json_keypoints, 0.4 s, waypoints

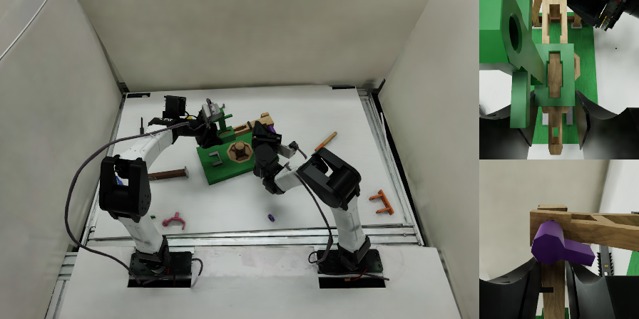R 445 -30 168, 98 -18 1, 0 -2 -100, 24. L 401 115 173, 29 -83 -48, -94 -34 1, 40. Camera -191 23 964, 53 2 -85, -1 -100 -3
{"right": {"points": [326.7, -8.8, 167.2, 444.6, -29.9, 190.2, 444.8, -30.9, 146.1]}, "left": {"points": [365.8, 214.7, 230.0, 372.8, 105.1, 173.2, 429.2, 125.3, 172.7]}}

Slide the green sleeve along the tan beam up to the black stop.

{"right": {"points": [325.1, -8.9, 167.7, 443.6, -27.5, 179.0, 443.7, -27.8, 159.0]}, "left": {"points": [380.2, 180.2, 234.7, 406.1, 77.4, 177.7, 424.9, 84.1, 177.6]}}
